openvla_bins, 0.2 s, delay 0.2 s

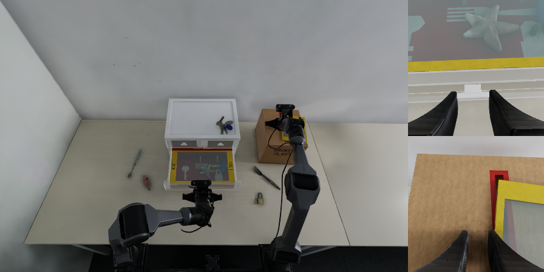R 377 -64 1087, 7 -10 99, 100 5 -7, 17. L -8 243 980, -1 -15 99, 100 1 2, 28. Camera 1055, 2 -57 -82

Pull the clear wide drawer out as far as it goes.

128 128 128 128 128 128 44 128 128 128 128 128 128 120
